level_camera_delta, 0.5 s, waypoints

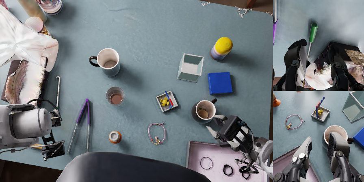R 247 887 102, -69 50 53, 61 1 79, 31. L -312 963 126, -11 98 18, -97 -6 -23, 39. Camera 1039, 0 97 23, 100 0 0

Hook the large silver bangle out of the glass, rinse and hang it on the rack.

R500499500500500500501 L504494516498518500499
